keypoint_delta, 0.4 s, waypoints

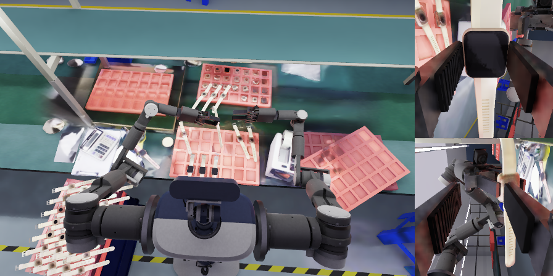R 136 981 660, -100 -1 0, -1 100 0, 39. L 39 1018 645, 92 39 -1, 39 -92 -3, 36. Camera 1280, 0 88 48, 100 0 0

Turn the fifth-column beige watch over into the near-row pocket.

R544499511501497500501506502 L571515423441617484405575487
